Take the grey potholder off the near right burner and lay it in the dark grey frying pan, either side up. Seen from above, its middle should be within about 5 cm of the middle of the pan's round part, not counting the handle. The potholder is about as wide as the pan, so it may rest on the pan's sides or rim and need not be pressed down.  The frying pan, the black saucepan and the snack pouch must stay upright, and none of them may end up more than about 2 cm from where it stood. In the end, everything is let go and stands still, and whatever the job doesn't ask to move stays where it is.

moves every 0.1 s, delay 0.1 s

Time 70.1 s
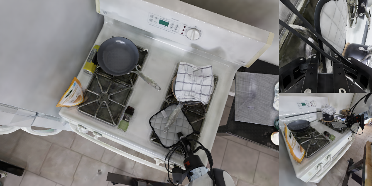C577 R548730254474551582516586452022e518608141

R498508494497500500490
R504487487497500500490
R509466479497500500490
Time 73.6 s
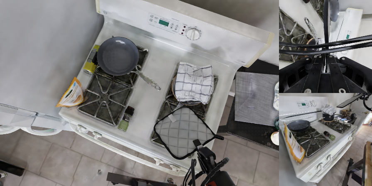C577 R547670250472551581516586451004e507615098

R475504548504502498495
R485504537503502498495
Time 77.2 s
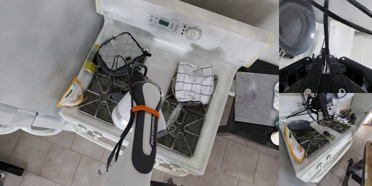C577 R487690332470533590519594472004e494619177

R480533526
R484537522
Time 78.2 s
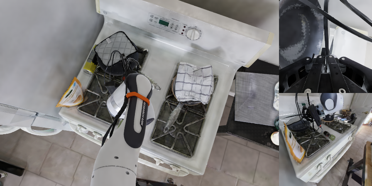C577 R481705341470533589519594472004e489629188

R500521499496502497496
R500522498493502495514
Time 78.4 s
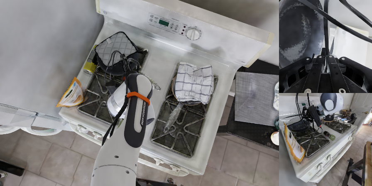C577 R481705341470534589520594471004e489629188

R501525496491502494505
R500527495488502493510
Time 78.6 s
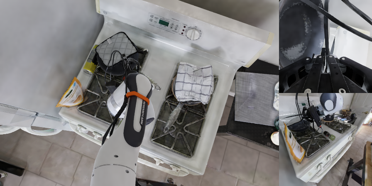C577 R482707341471537588523592469011e489629189

R499528495487502493500
R499527495488502494509
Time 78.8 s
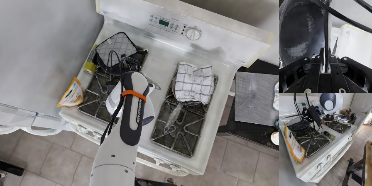C577 R481708340472542586526590464015e488630189

R500526496490502495505
R503524492492502496506
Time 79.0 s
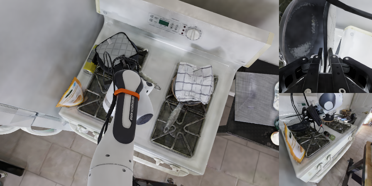C577 R481709340473545585528588462019e488630189

R505523489494503498500
R500500500500500500500
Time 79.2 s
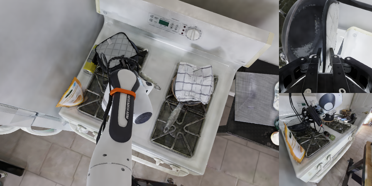C577 R481710340474547584529587460021e488630189

R500500500
hold
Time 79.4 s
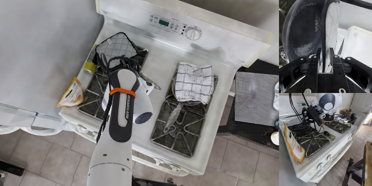C577 R482708341474546585529588461021e488630189

R499506497
R498509495
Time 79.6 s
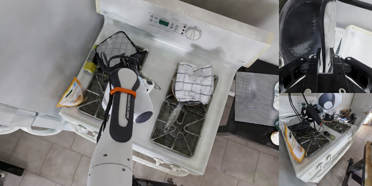C577 R482707341474546585528588462021e488630189

R498510494
R498510494
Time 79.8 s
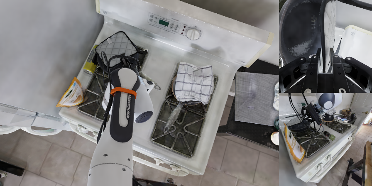C577 R482708341473546585528588461021e488630190

R499509495
R500506496
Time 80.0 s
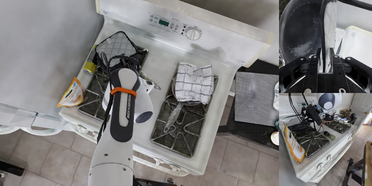C577 R481710340473547584528588461021e489630190

R501503497
hold
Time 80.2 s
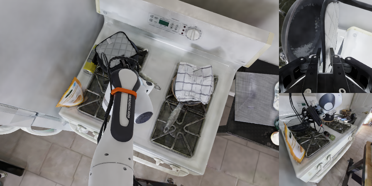C577 R481710340473547584529587461021e489630190

hold
hold
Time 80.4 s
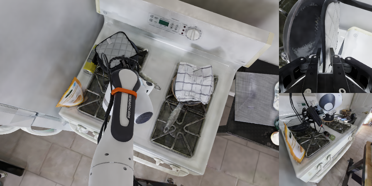C577 R481710340473547584529587461021e489630190

hold
R500506498498502499500
R499514496496502499500
R499518495495503499500
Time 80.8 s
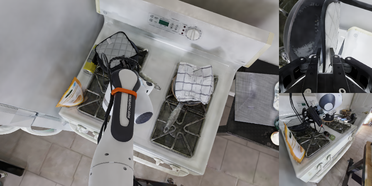C577 R481712339474548584529587459021e489630190

R499520496495503499500
R501516494496502499500
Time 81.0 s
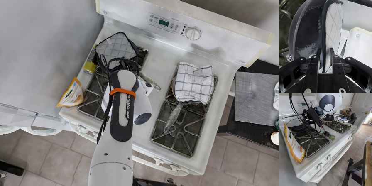C577 R481713338474549583530586458021e489630190

R503513492497502500500
R505510487
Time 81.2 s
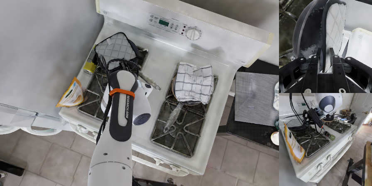C577 R481714338475550583530586458021e489630190

R506509481
R509504473
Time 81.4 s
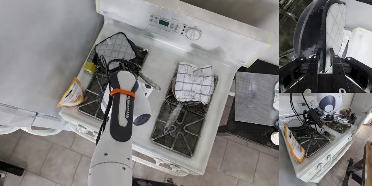C577 R481715336475550583529585457021e489630189

R510496469
R511478463500501499509
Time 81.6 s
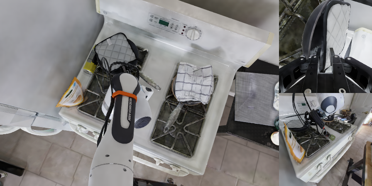C577 R483716333476552582529585455021e489628187

R512466457500500500509
R513452452500500500529
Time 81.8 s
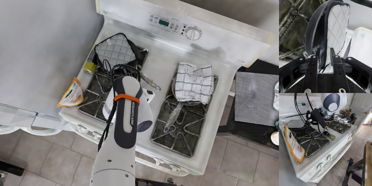C577 R484712329476551583529585456030e491624183

R513443448499500500522
R509456460499500499520
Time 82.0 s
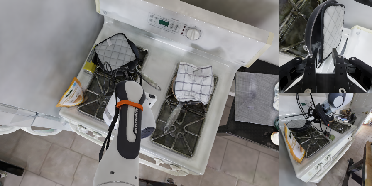C577 R487705323476551583529585456041e493619176

R503473472499500500511
R498491483
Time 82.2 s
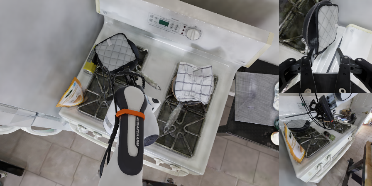C577 R488697317476549584529586458053e496615169

R498503491
R498506496
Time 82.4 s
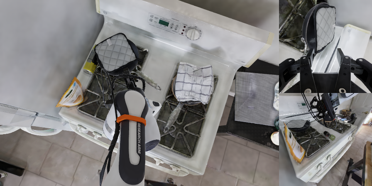C577 R488697316476550583529586457053e496614168

R499504499
hold
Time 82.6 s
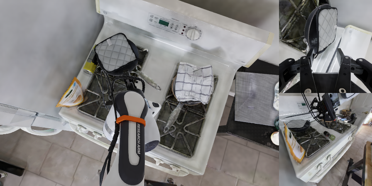C577 R487698315476551583530585457053e496614168

hold
R502499502
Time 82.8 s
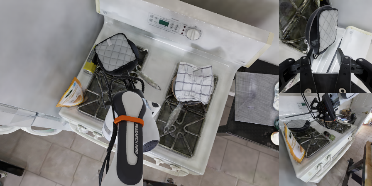C577 R487698315476551582530585456053e496614168

R502499502
R502500502
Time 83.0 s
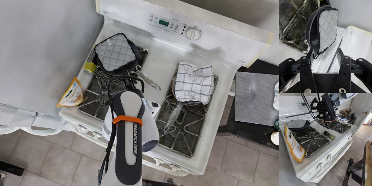C577 R487698315476551582529585456053e496614168

R501500502
R500500502
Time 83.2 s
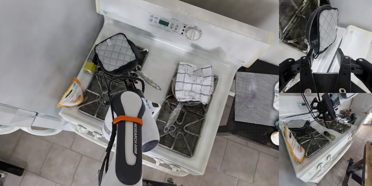C577 R488698315476551582529585456053e496614168

R500500502
R500500502
R500500502
R500500502
R500500502
R500500502
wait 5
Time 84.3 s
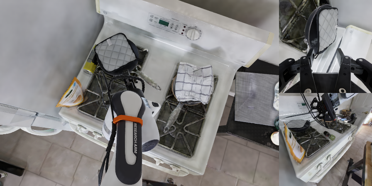C577 R488698316476551582529585456053e496614168

hold
hold
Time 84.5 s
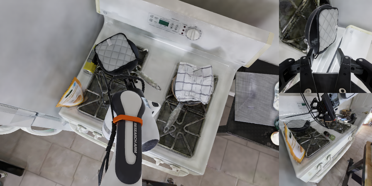C577 R488698316476551582529585456053e496614168

done
